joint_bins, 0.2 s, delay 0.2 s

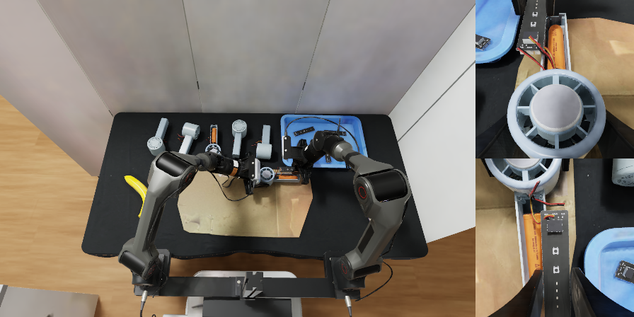R joints 14 109 -66 16 47 -85, 340 -171 69, 4 24 -97, 100 -4 3, 20. L joints -30 134 -70 83 -48 -36, 323 -65 30, 0 -84 -54, -100 0 -1, 59. Camera -110 30 1013, 46 1 -89, 2 -100 0

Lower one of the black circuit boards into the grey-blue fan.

128 128 128 128 128 126 36 128 128 128 128 128 128 45
